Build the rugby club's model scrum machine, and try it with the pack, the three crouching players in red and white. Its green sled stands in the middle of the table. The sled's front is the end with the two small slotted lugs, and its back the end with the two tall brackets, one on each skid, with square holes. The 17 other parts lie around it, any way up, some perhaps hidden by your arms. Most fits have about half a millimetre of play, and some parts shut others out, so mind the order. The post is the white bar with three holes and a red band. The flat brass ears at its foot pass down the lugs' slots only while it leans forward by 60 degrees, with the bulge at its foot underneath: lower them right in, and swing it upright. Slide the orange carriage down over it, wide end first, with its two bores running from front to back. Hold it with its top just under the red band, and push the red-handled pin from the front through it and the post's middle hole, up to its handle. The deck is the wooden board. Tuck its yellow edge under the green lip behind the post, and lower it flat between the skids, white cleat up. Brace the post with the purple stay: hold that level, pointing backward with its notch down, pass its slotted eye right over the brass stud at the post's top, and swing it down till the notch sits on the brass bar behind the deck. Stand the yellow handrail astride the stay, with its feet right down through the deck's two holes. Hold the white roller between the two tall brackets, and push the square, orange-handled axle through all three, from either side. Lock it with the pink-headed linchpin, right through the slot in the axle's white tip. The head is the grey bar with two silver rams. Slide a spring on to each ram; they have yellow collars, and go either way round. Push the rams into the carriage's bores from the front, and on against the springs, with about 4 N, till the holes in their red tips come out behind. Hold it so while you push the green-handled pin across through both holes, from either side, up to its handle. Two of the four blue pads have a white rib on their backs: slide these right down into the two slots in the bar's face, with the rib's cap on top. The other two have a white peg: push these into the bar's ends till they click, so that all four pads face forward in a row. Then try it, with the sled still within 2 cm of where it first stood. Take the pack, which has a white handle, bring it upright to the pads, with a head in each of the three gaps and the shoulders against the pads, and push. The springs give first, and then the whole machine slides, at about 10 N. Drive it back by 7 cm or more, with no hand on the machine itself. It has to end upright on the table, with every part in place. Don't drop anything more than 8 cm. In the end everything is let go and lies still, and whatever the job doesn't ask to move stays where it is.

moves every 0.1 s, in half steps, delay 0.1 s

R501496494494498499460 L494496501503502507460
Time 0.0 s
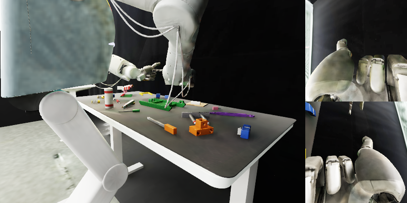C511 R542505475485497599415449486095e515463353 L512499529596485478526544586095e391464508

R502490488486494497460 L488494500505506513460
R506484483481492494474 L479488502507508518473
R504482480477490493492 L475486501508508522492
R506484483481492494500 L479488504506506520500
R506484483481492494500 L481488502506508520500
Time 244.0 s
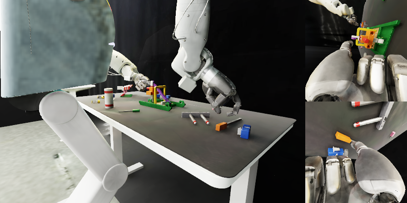C511 R559536380520596521441495580022e518419349 L492522497527513405552581526058e400452510

R500500500512524511500e499492504 L473500501507500495500
R502498502509518506500 L479500504505498497500
R500498502509516506500 L479500504505500495500
R500500500510522510500 L473500503508500493500
R500500500509520508500e498492508 L479500504507498495500
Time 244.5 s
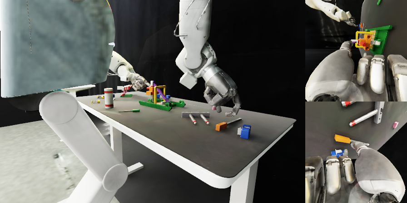C511 R559536379516595527460482590022e517418348 L485522497528517406556577531058e393450512

R500500500509518506500e499488514 L479502504505498495500
R502498502511522508500 L475502503508500493500
R502498500511518508500 L477502503507500497500
R500500500511518508500 L479500504505500495500
R500500500510524510500e500492508 L474500505506498493500
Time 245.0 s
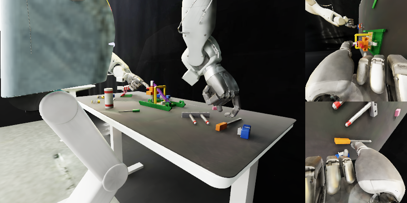C511 R559536379514594532476472593022e517417347 L480523498529521407559573535058e388448514

R500500500509518508500e500486520 L479500504505498495500
R504498503509516506500 L478500506507500497500
R500498500512522509500 L474500505507500495500
R500500500511518508500 L478502506505498495500
R500500500509520508500e501490516 L479502504505500495500
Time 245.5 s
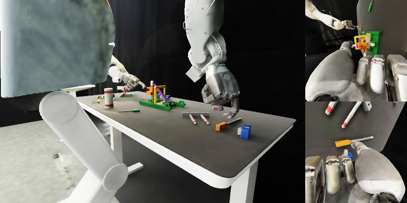C511 R558536379513591539499461592022e517417347 L474523499531525408563567540058e381447514

R498500500511524508500e499486522 L473500504508500493500
R504498503509516506500 L478500506505498495500
R502500500509518508500 L478500506505498495500
R500500500510524510500 L475500503508500493500
R500500498509518508500e499490514 L479502504505500495500
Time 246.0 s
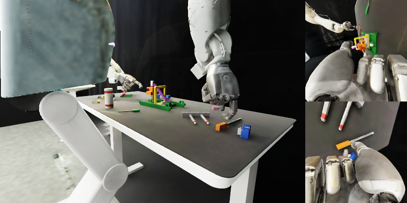C511 R558536380514589544521454586022e517416348 L467523500533529410566561544058e375446514

R500500498511518506500e499486522 L479500504505500495500
R504496501511522506500 L473500503507500495500
R500498500509518508500 L479500504505498497500e470506496
R500500500509518508500 L479500502505498495500e471506494
R500500500512524511500e499498504 L471504500507500495500
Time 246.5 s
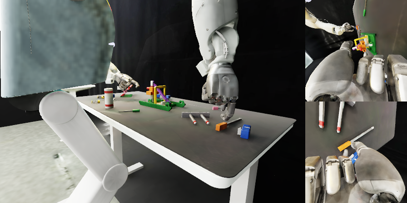C511 R558536379516586549537449578022e516415348 L462523500535531412568556547058e369446514

R500500500509518508500e500494512 L478502499505500495500
R502498500509516506500 L478500497505500495500
R500500498512524509500 L474500497507500495500
R500500500509520508500 L480500498505498495500
R500500500509518508500e500502500 L478498496505498495500
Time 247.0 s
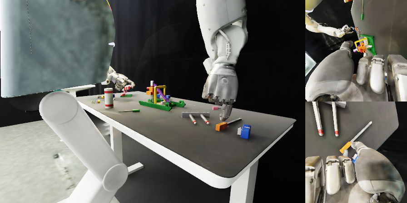C511 R558536379519582554557446562023e516416346 L456523499537535414571550550058e362445512

R500500500510522510500e500502498 L473498490508500493500
R500500498509518508500 L479500494505500495500
R498500498509520508500 L482500490505500495500e473504490
R500500498510524510500 L479498485507500495500e468504489
R500500500509518508500 L480500490505498497500
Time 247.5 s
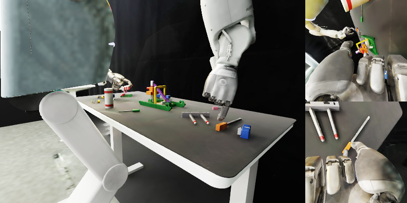C511 R557536379523579557571446546023e516417344 L451523497538537415573544552058e357445511

R498500500509518508500 L484498487505498495500
R500500498512524509500 L484498480508500493500
R500502498509518506500 L486500487505500495500
R498502498509518508500 L489498483505500495500
R500500500512524511500 L488496477507500495500
